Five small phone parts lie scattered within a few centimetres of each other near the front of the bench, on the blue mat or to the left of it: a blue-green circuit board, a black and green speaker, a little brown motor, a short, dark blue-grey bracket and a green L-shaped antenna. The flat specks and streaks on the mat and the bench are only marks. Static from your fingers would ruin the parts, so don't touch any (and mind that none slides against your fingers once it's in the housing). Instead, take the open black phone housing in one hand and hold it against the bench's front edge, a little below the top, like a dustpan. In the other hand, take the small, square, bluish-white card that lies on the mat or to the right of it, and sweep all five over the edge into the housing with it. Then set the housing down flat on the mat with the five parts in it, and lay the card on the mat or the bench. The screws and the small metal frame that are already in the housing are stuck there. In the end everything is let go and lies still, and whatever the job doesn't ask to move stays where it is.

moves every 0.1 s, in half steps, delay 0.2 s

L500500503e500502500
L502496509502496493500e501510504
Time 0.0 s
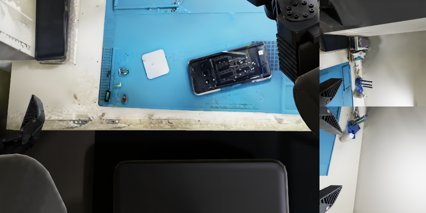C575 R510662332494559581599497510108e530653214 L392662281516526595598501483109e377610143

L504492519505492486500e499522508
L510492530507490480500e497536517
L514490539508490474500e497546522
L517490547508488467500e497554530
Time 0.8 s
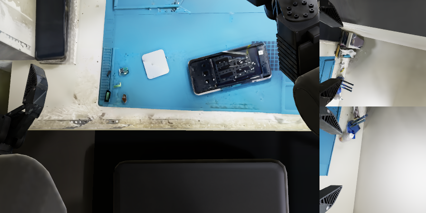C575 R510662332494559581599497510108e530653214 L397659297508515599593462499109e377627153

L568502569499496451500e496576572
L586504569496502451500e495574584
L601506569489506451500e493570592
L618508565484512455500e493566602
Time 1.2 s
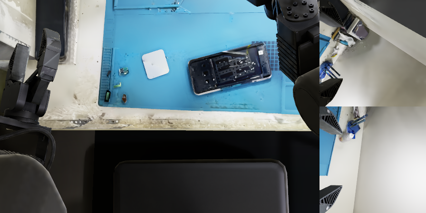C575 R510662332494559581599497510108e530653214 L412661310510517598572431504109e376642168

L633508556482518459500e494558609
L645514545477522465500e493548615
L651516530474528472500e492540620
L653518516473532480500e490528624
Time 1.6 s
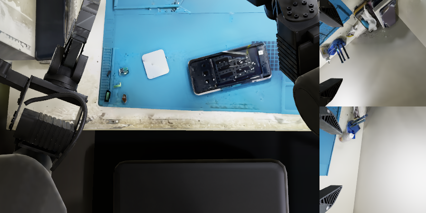C575 R510662332494559581599497510108e530653214 L435665319525527593552415510109e374651187

L644526500470534490500e490518627
L634532486469536498500e490506627
L614540473468536507500e490494627
L591548465467536517500e489484623
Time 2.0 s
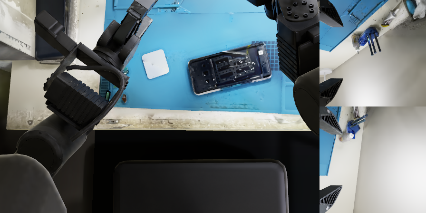C575 R510662332494559581599497510108e530653214 L468674317551547572548415522109e372655215

L563556461469534523500e488474618
L534560462470532527500e486464612
L504566465471528534500e487458604
L477562472474522539500e488452598
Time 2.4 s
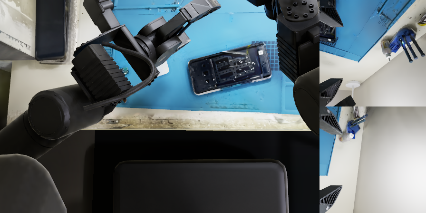C575 R510662332494559581599497510108e530653214 L480685308557568546564428528109e370651235

L455558479475518541500e487446590
L436550488477514539500e487444580
L423540497480510540500e487442570
L417532502481508539500e488444561
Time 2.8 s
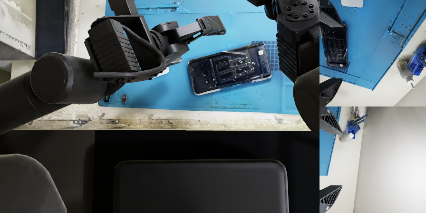C575 R510662332494559581599497510108e530653214 L470699301536591520586459530109e368640255

L414522509483504535500e489446553
L414514511485502533500e488448544
L421506511487500530500e490454537
L431500511491500524500e491460529
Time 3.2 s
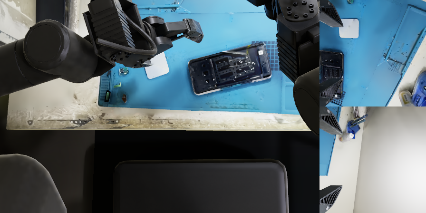C575 R510662332494559581599497510108e530653214 L453703301513599505594486532109e366630265

L443498510494498519500e491468522
L459496508495498514500e493476515
L475498506496500508500e496486508
L488500504e498494504
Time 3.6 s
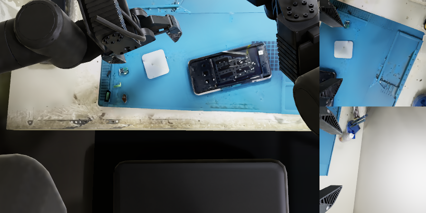C575 R510662332494559581599497510108e530653214 L443703302501600500595499532109e365624269

L494502502
hold
hold
hold
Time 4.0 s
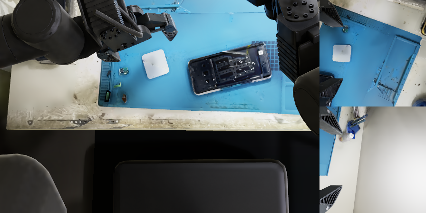C575 R509662332491558581599497513108e535651212 L442703302500600500595500532109e365623270

hold
R498504494500484500500
R493510488500468500500
R504524475498466497500
R499532466496464495500
R497540455496464495500e591426448
R495544449495464496500
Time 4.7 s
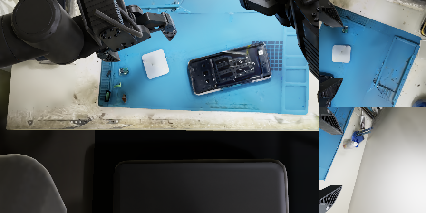C575 R507665328470558576592497539108e550641205 L442703302500600500595500532109e364623270

R492550446495464496500
R494548448496466498500
R491550444496466498500
R491548447496464498500
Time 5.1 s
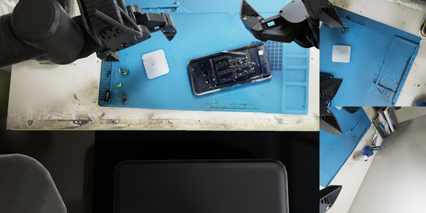C575 R504673318451559565578497562108e562629198 L442703302500600500595500532109e364623270

R490546446496464498500
R491546447496464498500
R489546448496464498500
R490546450496464498500
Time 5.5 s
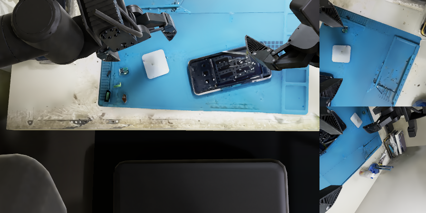C575 R501680307436560548558497581108e567621196 L442703302500600500595500532109e364623270

R488544450497464500500
R487540452499464498500
R487540452499464498500
R488540454497464500500
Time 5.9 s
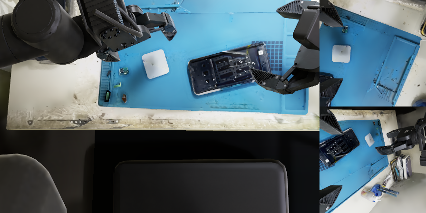C575 R498688298427561531537498593108e568619199 L442703302500600500595500532109e364623270

R490538456497464500500
R487536460500464500500
R488530467500464500500
R490524473500466500500
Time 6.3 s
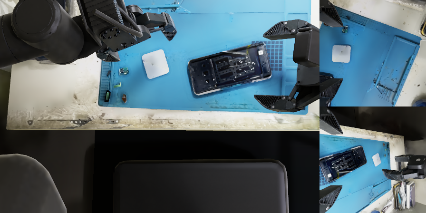C575 R495697286421561506506499600108e567623205 L442703302500600500595500532109e364623270

R495514486500466500500
R496510491500464500500
R496502505500480500500
R497498510
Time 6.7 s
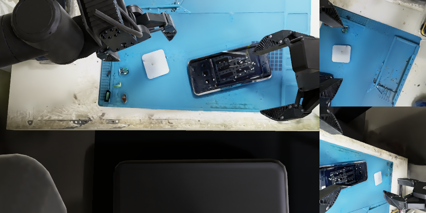C575 R494700281422561486483500598108e565627211 L442703302500600500595500532109e364623270

hold
hold
hold
R496508501500500500460 L502506496500502500460
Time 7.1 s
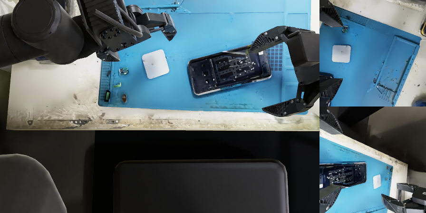C575 R494699282423561485481500598108e563629214 L442703302500600500595500532109e364623270

R494514502500500500460 L504514492500504500460
R491528504501498502460 L508530487500504500461
R490536507501498502460 L511544482500504500477e511490512
R494532505500500500460 L510540483500506500493e512484516
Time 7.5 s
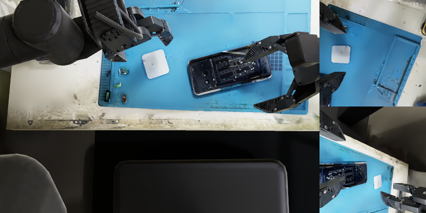C575 R493704283422561485480500598066e561631215 L443707301500600500595500531069e365623270

R498522504500500500461 L500526497501506502500
R500514503500498500475 L503516500
R498512501500498500488 L503512498500504500500
R498508501 L505508496e506486511
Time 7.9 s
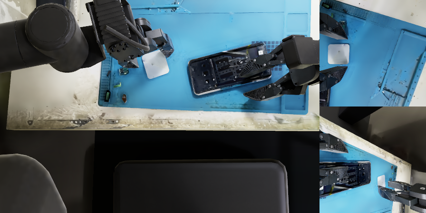C575 R492708283423561484480500598024e558634216 L443713300500600500596500528066e367621272

R500506500 L503508498e507484512
L502500503
hold
R498500501500500500478 L504500499500500500460
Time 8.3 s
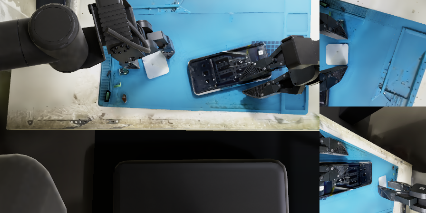C575 R492709283423561484480500598022e558635217 L443714299500600500596500527066e367620273

R498500501500500500478 L504500499500500500460
R500500500500500500487 L500502497500500500460
L499506496500500500460
L499506496500500500460
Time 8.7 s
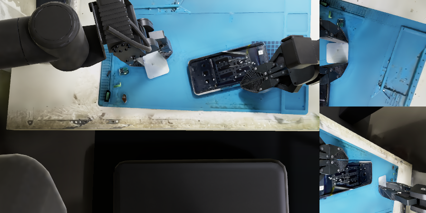C575 R492709284422561484480500598001e558635217 L444713300500600500596500527049e368620273

L499506496500500500460
L499506496
L499506496
L499506496
L499506496
L499506496
L499506496
L499506496
L499506496
L499506496
L499506496
L499506496
L499506496
L499506496
R499490498 L499502496
R499480498 L499500496503502500490
R487478480502504499500 L502490496511508502490
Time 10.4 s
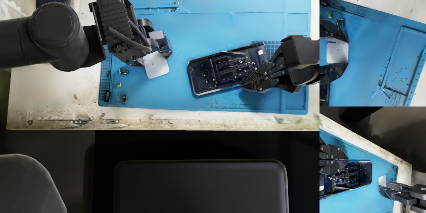C575 R492708283423561484480500598001e559633215 L444713300500600501596500526049e367620273

R475482459502506499500 L503480498518512501490
R457492422498506501500 L504470502521514502490e491474512
R448498406498508501500 L503466508521514502490e495466516
R434502397497506500500 L501472522524516502490
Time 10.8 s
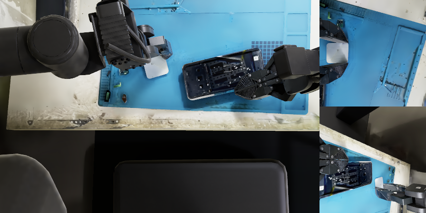C575 R486705274422562489485499599001e563629208 L444709300499599514598498518049e366618274

R423500400498506501500 L497482527521516502490
R409496413498506501500 L496490525521514502490
R403498423498506501500 L497492527521514502490
R390494435498506504500 L499494516521514502490
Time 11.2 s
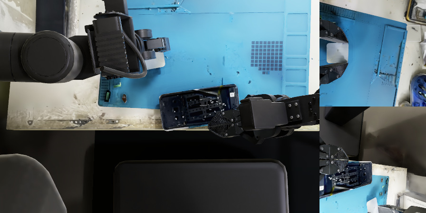C575 R472706259422563493490499600001e564626198 L444705306500596529600498509049e365614275

R388496439497508502500 L500492513521514502490
R384492447500508503500 L504492502521514502490e502488506
R382492445498508504500 L506492501521514502490e506488508
R398494453498508504500 L506496495511510502490
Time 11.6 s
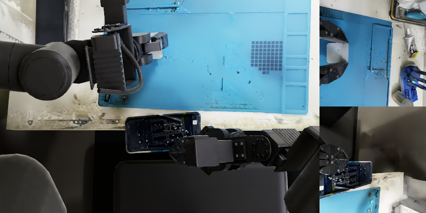C575 R448706246422563498497500600001e556632190 L443704309502589546600499497049e364613276

R411496461501508504500 L504498495
R447518479 L506496498
R473534487 L504496499
R497540502 L504498499
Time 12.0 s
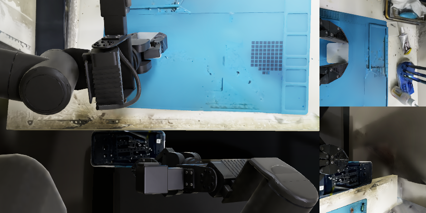C575 R434708239421561501501500600001e549638187 L443704309503588548600500495049e364612276

R496528505 L504498499
R498518511 L504498499
R499508516 Le506488508
R499502516 Le506488508
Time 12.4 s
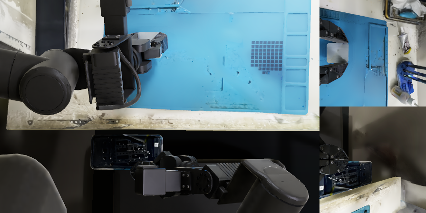C575 R434714240421562501501500600001e546640187 L444704309503588548600500495049e365612276

R498500514
R497498510
R499498506
hold
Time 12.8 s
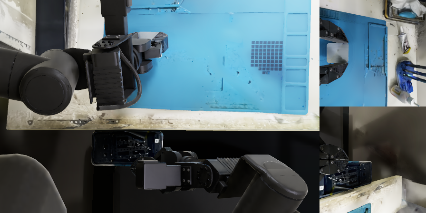C575 R433714242421561501501500600001e546641188 L444703309503587548600500494049e365611277

hold
hold
hold
Le487522485
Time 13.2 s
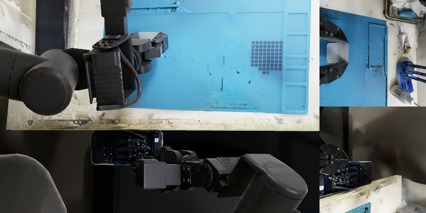C575 R434714242421561501502500600001e546641188 L444703309503587549600500494049e364613275

Le476546468
L494504499e473556457
L496502501e478558454
L494500502e479562448
L489502506e480568440
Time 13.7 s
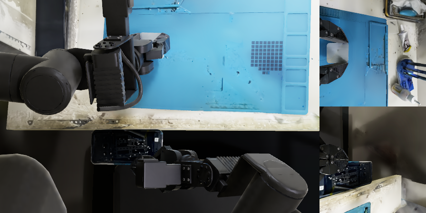C575 R434714242421561502502499600002e546641188 L446703308504588548600499493049e362621270

L486504505e486572434
L484504505e490572430
L482504506e496570428
L480504507e503568426
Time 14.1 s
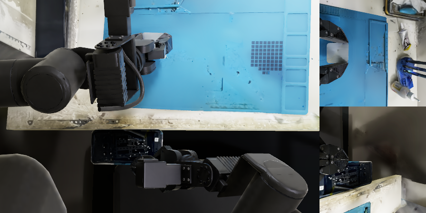C575 R434714242421561502502499600002e546641188 L446703308505588548600498493049e361629263

L479504505e509568424
L484504502e517566423
L482506503e523564421
L481506504e529560421
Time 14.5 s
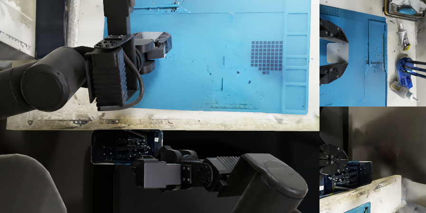C575 R434714242421561502502499600002e546641188 L446702308505587548600498493049e363640251

L480508503e535556422
L480508500e541552420
L479510498e548550420
L480510500e541538435
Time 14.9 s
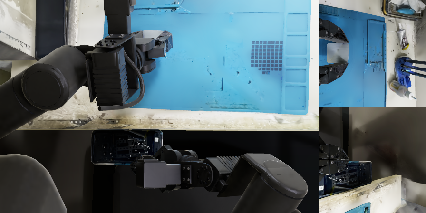C575 R434714242421561502502499600002e546641188 L446702309505587549600498493049e367647243

L482510499
L483508500
L487504500
L492504499
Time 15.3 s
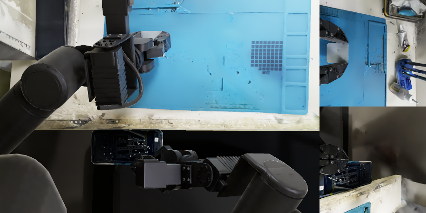C575 R434714242421561502502499600002e546641188 L445703309504587548600499494049e371652236

L496502501
hold
hold
hold
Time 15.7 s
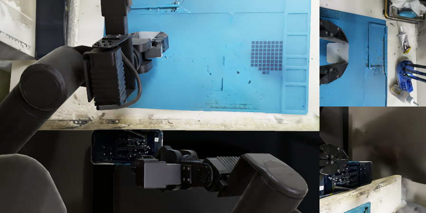C575 R434714242421561502502499600002e546641188 L444703309503588548600499494049e373653234

hold
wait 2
L498498501e501502494
L489492508502502496490e501506482
L472486516505504494490e503510463
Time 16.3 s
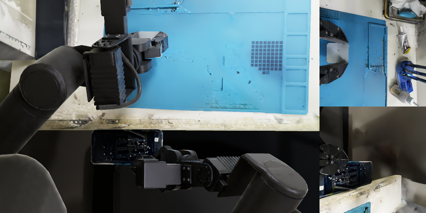C575 R434714242421561502502499600002e546641188 L444703309503588548600500494049e373653232

L449488515505502494490e504514448
L426496507e505514439
L406508497498496501490e505512436
L398516486495494504490e505508439
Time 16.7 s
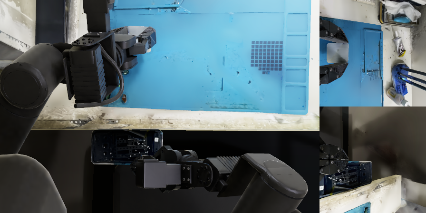C575 R434714242421561502502499600002e546641188 L432702311507586551600497491049e374655223

L410518479495494504490e502506449
L438514484497496502490e502502466
L474506492e502500486
L494500499
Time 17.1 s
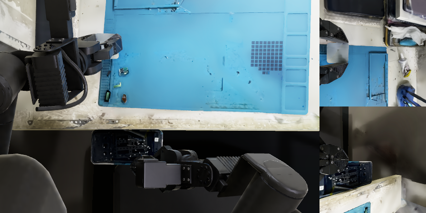C575 R434714242421561502502499600002e546641188 L417705308504587548600499494049e374656216

hold
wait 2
R500500503 L502506496
L501516492500498500490
L502518489
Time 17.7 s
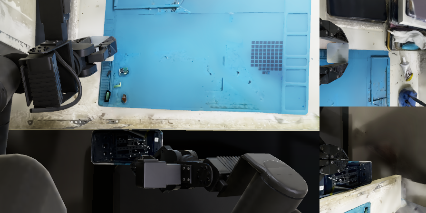C575 R434714243421561502502499600002e546641188 L417706308504587549600499495049e373656214

L500514490e464490502
L498508484e460490497
L493506478
L494504462
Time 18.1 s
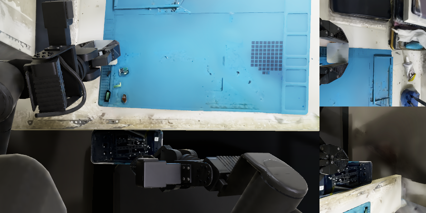C575 R433714243421561502502499600002e546641189 L417708306504587549600499495049e370655211

L489504451
L490504443
L494504438
L504504438
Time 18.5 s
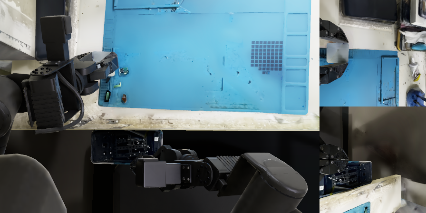C575 R433714243421561502501499600002e546641189 L416708298503587549600499495049e367654205

L510504440
L512504452
L509504461
L504504472
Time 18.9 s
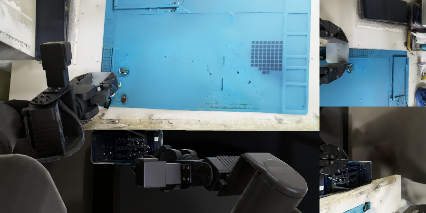C575 R433714243421561502501499600002e546641189 L417708286503587549600499495049e365652195

L502506476
L500506480
L500506480
L499502478
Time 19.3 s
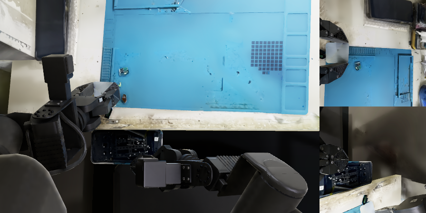C575 R433714243421561502501499600002e545641189 L417709283503587549600499495049e364650191

L499504471
L500504443
L500504416
L503504423
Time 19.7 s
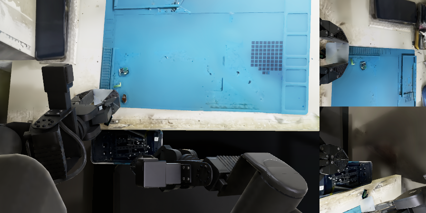C575 R433714243421561502501499600002e545641189 L417709277503587550600499496049e361647186

L502504446
L501490477
L502482489
L500474510
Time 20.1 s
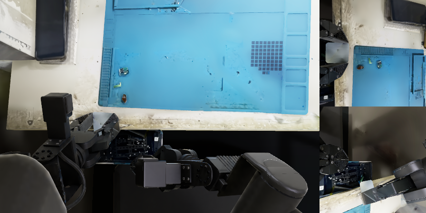C575 R433714243421561502501499600002e545641189 L417709266503588548600499495049e358642179

L500472520497500500490
L506480552
L511490579500500500490
L517496600498500501490
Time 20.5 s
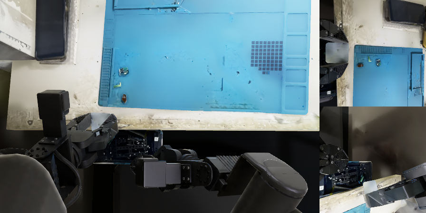C575 R433714243421561502501499600002e545641189 L418704269504589546600498495049e362646184

L517498614
L522498621501498502490
L520498617498498501490
L519498600
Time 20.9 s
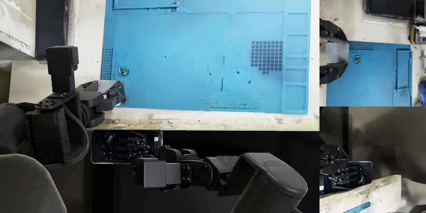C575 R433714243421561502501499600002e545641189 L422705290503589545600499495049e371654201

L515498584498500501490e505498594
L511500559e490492574
L503500545498500501490
L501502519
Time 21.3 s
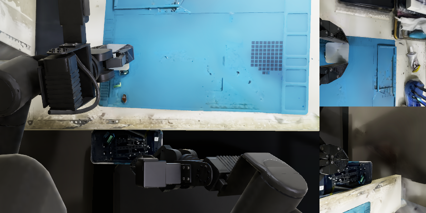C575 R433714243421561502501499600002e545641189 L426705306503590543600499495049e376657218

L499498508
hold
hold
hold
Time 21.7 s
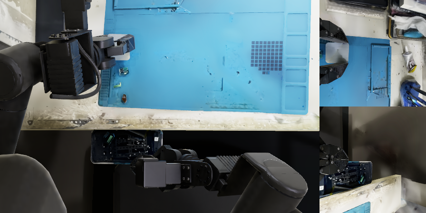C575 R433714243421561502501499600002e545641189 L426705309504591542600498495049e375656221

L496510498518492501490
L495520496536482501490
L504524475519492499490
L508520474
L499506486
